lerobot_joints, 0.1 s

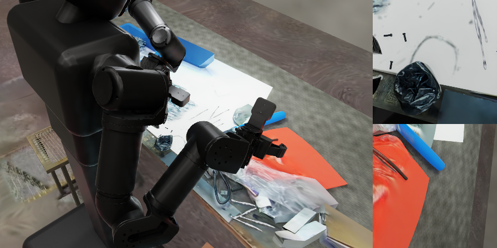R joints 24 -15 -31 -152 -7 72 39, 368 -347 176, 78 20 -59, 24 -97 -1, 94. L joints -87 17 -108 -112 132 64 55, 228 12 69, 0 1 -100, -98 -22 0, 26. Camera -264 -718 924, 46 54 -70, 76 -65 0
{"right_j1.pos": 24.0, "right_j2.pos": -15.2, "right_j3.pos": -30.7, "right_j4.pos": -152.0, "right_j5.pos": -6.5, "right_j6.pos": 71.6, "right_j7.pos": 39.2, "right_grip.pos": 100, "left_j1.pos": -86.9, "left_j2.pos": 16.9, "left_j3.pos": -108.0, "left_j4.pos": -112.4, "left_j5.pos": 132.3, "left_j6.pos": 64.5, "left_j7.pos": 54.8, "left_grip.pos": 27}

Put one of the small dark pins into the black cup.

{"right_j1.pos": 24.0, "right_j2.pos": -15.2, "right_j3.pos": -30.7, "right_j4.pos": -152.0, "right_j5.pos": -6.5, "right_j6.pos": 71.6, "right_j7.pos": 39.2, "right_grip.pos": 100, "left_j1.pos": -85.8, "left_j2.pos": 16.5, "left_j3.pos": -108.0, "left_j4.pos": -111.8, "left_j5.pos": 130.0, "left_j6.pos": 65.4, "left_j7.pos": 53.5, "left_grip.pos": 26}
